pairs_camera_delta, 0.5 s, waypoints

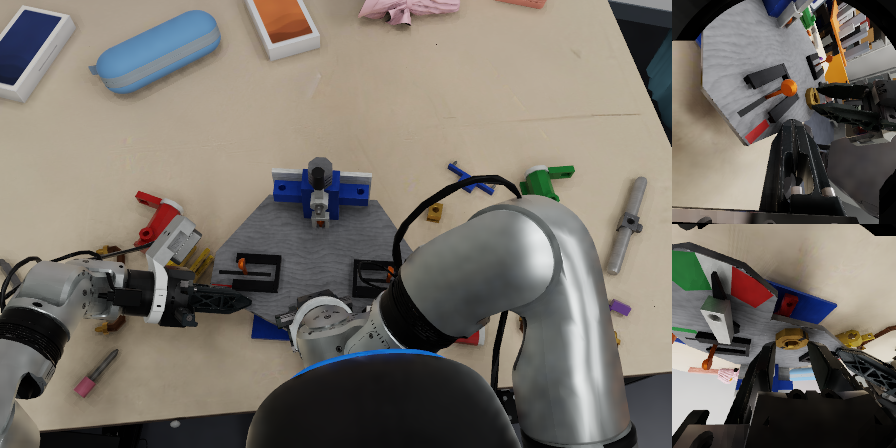R -25 98 634, -15 -3 99, -96 25 -13, 36. L -110 90 646, 87 14 46, 46 7 -89, 0. Camera 696, 0 -46 -89

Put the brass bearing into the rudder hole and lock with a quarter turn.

R: position x=+2 y=+0 z=+1 rotation rx=+0.2 ry=-10.8 rz=-21.4 grip=-36 | L: position x=-2 y=+5 z=+7 rotation rx=-1.1 ry=-1.9 rz=+0.4
